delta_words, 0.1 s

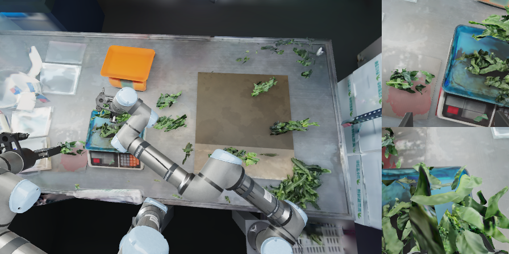R -469 948 328, -58 81 5, 9 0 100, 53. L -615 752 107, -6 93 37, 99 0 16, 87. Camera 1137, -5 97 25, 100 5 0

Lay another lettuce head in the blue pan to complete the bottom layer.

R left 1 down 53 near 1 tipaway 0 open 1 L right 0 tipaway 0 open 1
